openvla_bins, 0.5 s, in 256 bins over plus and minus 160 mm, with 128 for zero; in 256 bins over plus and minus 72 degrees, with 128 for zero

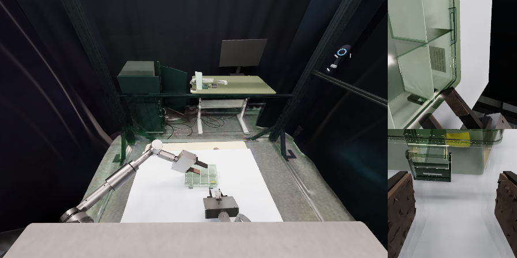R 116 350 728, -4 -8 100, 100 -4 3, 43. L 46 233 769, 87 40 27, 48 -63 -61, 71. Base. Camera 773, 0 -75 -66

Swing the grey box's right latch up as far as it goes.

116 134 129 148 128 130 132 129 126 127 128 129 126 231 128 128 128
